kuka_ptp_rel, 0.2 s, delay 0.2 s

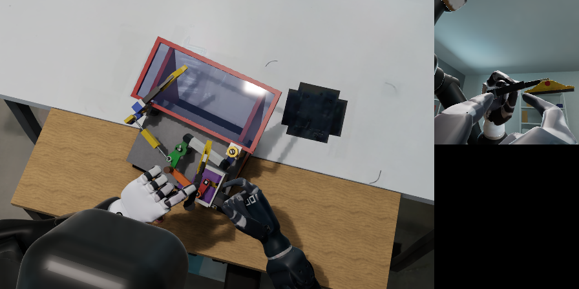R joints -19 -28 36 -15 63 -8 8, 342 -45 262, -21 72 66, 97 24 5, 34, tips 2 88 169, 1 141 182, -12 97 120, -32 101 120, -51 103 119. L joints -29 32 -51 -27 77 21 36, 338 7 289, 72 -69 1, -25 -24 94, 10, tips -13 113 154, -13 152 159, 5 116 106, 20 117 104, 41 119 105. Camera -16 -147 1315, 39 13 -91, 31 -95 0

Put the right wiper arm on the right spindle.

R: PTP_REL {A1 2.79, A2 1.09, A3 0.55, A4 -4.53, A5 -8.69, A6 2.15, A7 -8.23}
R: GRIP(39.7)
L: PTP_REL {A1 4.61, A2 -5.43, A3 5.17, A4 3.93, A5 8.19, A6 -0.07, A7 1.48}
L: GRIP(0.0)
